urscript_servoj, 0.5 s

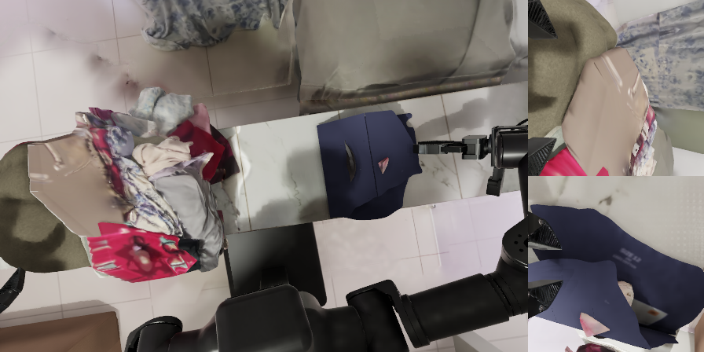R joints 38 -112 -3 -62 87 -42 -77, 368 -513 80, 21 71 -67, -15 70 70, 35. L joints 40 54 98 -118 24 64 -95, 263 546 310, 72 -40 -57, -49 -87 -1, 103. Camera 308 -55 990, 5 1 -100, -16 -99 -2
servoj([0.6599, -1.9600, -0.0561, -1.0801, 1.5134, -0.7335, -1.3432]) # right
rq_move(168) # right
servoj([0.6979, 0.9389, 1.7019, -2.0660, 0.4161, 1.1194, -1.6540]) # left
rq_move(0) # left

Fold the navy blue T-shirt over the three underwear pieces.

servoj([0.5831, -1.9748, -0.0116, -1.0560, 1.5614, -0.7654, -1.4146]) # right
rq_move(166) # right
